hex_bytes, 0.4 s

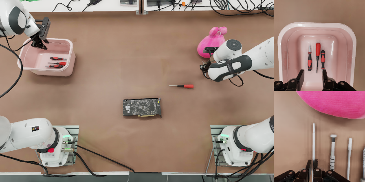R 464 1022 488, 0 100 8, 100 0 2, 5. L -550 822 568, 0 100 -1, -8 -1 -100, 36. Camera 1051, -1 95 32, 100 1 0

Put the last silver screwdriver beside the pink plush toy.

7FA7FE836800800800FFF800800800800800800921
